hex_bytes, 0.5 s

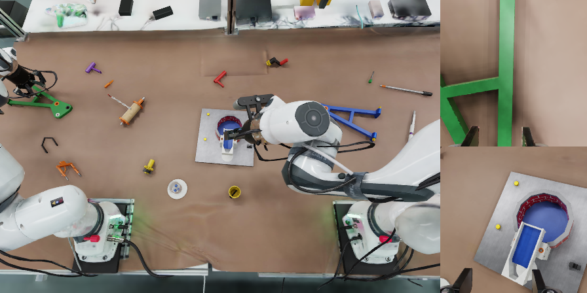R 38 690 281, -38 88 28, 91 30 29, 58. L -879 881 588, -2 100 0, 50 1 86, 42. Camera 930, -3 94 33, 100 3 0

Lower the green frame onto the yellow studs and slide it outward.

8008008008008008004EA7FB7FF8C3800800800847
